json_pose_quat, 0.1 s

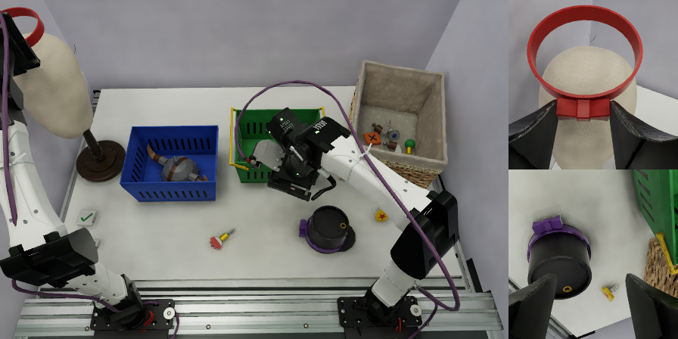R 272 -121 179, 24 10 -97, 92 -34 19, 64. L 409 473 487, 92 36 -16, 37 -93 5, 46. Camera -162 3 941, 53 0 -85, -1 -100 0
{"right": {"position": [0.272, -0.121, 0.179], "rotation": [0.029, 0.808, 0.575, 0.126], "gripper": 0.064}, "left": {"position": [0.409, 0.473, 0.487], "rotation": [0.102, -0.744, -0.161, -0.640], "gripper": 0.046}}

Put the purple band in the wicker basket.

{"right": {"position": [0.243, -0.114, 0.138], "rotation": [0.019, 0.787, 0.615, 0.052]}, "left": {"position": [0.409, 0.473, 0.490], "rotation": [0.104, -0.742, -0.159, -0.643], "gripper": 0.000}}
